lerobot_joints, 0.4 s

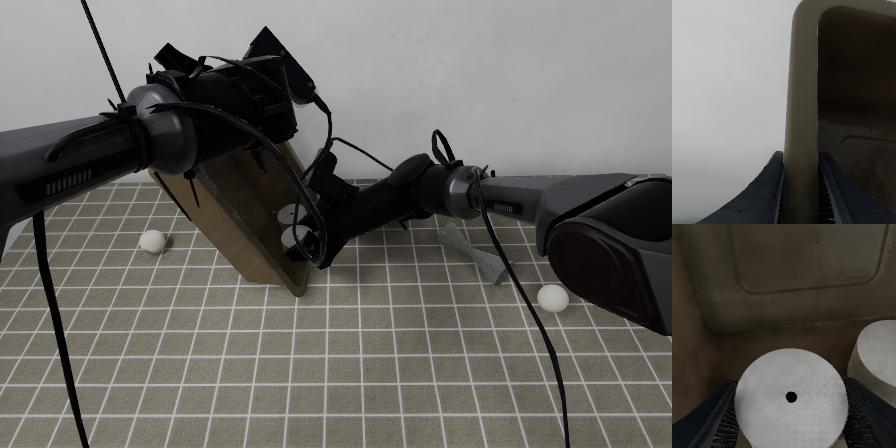R joints 27 139 -100 66 39 -96, 445 86 51, 18 75 -64, 97 -23 0, 50. L joints -33 108 -89 68 60 -33, 485 186 271, 78 47 -42, -7 -60 -80, 14. Camera 17 20 535, 69 1 -72, -1 -100 -3
{"right_j1.pos": 27.4, "right_j2.pos": 139.2, "right_j3.pos": -100.4, "right_j4.pos": 66.4, "right_j5.pos": 38.6, "right_j6.pos": -96.0, "right_grip.pos": 50, "left_j1.pos": -32.7, "left_j2.pos": 107.5, "left_j3.pos": -88.9, "left_j4.pos": 67.9, "left_j5.pos": 60.1, "left_j6.pos": -33.1, "left_grip.pos": 14}

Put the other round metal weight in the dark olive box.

{"right_j1.pos": 29.8, "right_j2.pos": 143.2, "right_j3.pos": -105.0, "right_j4.pos": 66.2, "right_j5.pos": 37.6, "right_j6.pos": -94.3, "right_grip.pos": 9, "left_j1.pos": -32.8, "left_j2.pos": 107.6, "left_j3.pos": -88.9, "left_j4.pos": 67.9, "left_j5.pos": 60.1, "left_j6.pos": -32.9, "left_grip.pos": 0}
